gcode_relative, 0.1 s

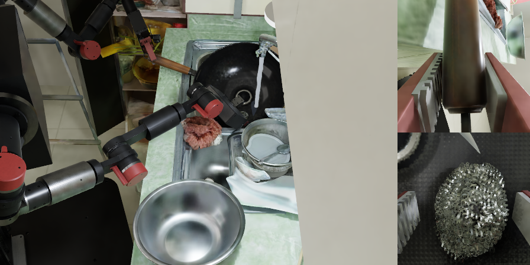R 661 7 -47, 59 28 -76, 29 -95 -13, 59. L 452 284 29, 12 -93 -36, -21 -38 90, 21. Camera 182 -1050 1076, 21 66 -72, 95 -31 0

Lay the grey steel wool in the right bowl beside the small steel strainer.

T1 G91 G1 X0.0 Y0.0 Z0.0 A0.0 B0.0 C0.0 S58.4
T2 G91 G1 X0.0 Y0.0 Z0.0 A0.0 B0.0 C0.0 S0.0
